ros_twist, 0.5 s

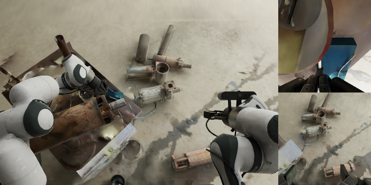R 348 -364 390, 47 1 -88, -2 -100 -2, 89. L 610 158 45, -22 -49 -84, 91 -41 0, 3. Camera 71 -13 1158, 44 -3 -90, -3 -100 1

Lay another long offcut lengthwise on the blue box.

right_twist: {linear: {x: 0.000, y: 0.000, z: 0.000}, angular: {x: 0.00, y: 0.00, z: 0.00}}
right_gripper: {position: 0.089}
left_twist: {linear: {x: 0.007, y: 0.001, z: -0.003}, angular: {x: -0.01, y: 0.01, z: 0.00}}
left_gripper: {position: 0.018}
